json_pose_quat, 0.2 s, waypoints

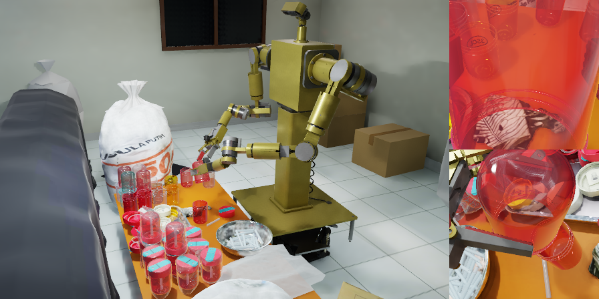R 473 -37 296, 62 58 -52, 35 -81 -48, 81. L 500 -8 244, 10 -87 -48, -99 -11 0, 69. Camera 989 1675 997, -32 -88 -34, -94 34 0
{"right": {"position": [0.473, -0.037, 0.296], "rotation": [0.304, -0.870, -0.068, -0.383], "gripper": 0.081}, "left": {"position": [0.500, -0.008, 0.244], "rotation": [0.341, 0.642, -0.573, 0.379], "gripper": 0.069}}

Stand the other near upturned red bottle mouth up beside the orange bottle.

{"right": {"position": [0.471, -0.040, 0.299], "rotation": [0.300, -0.871, -0.071, -0.383], "gripper": 0.083}, "left": {"gripper": 0.063}}
